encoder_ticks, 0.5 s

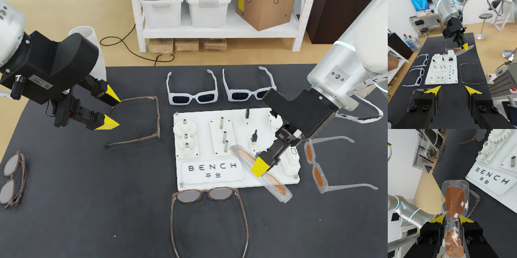R joints 42 -31 -22 112 19 25 -24, 448 -97 171, -40 61 -68, 52 -46 -72, 22. L joints 32 -4 -39 125 20 43 71, 487 173 291, 15 -57 -81, -99 -6 -14, 43. Camera 110 35 685, 65 -1 -76, -1 -100 0
2526,1700,1793,3325,2265,2334,1770,22,2408,2000,1603,3467,2280,2532,2856,43

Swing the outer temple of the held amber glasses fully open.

2472,1562,1863,3148,2505,2363,1856,0,2366,1943,1543,3429,2381,2486,3145,44
